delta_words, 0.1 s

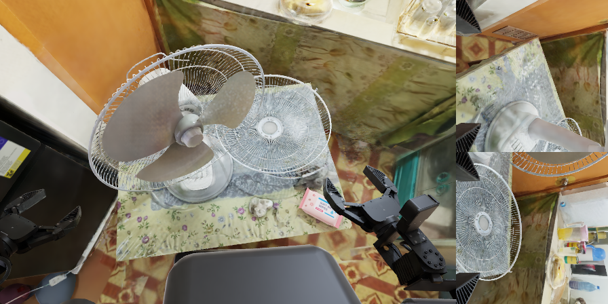R 291 606 183, -30 36 88, 95 8 29, 108. L -421 661 122, 32 60 73, 92 -2 -38, 108. Camera 898, 0 94 35, 100 0 0

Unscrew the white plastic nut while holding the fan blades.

R left 51 up 39 away 36 tipaway 8 ccw 2 tipleft 7
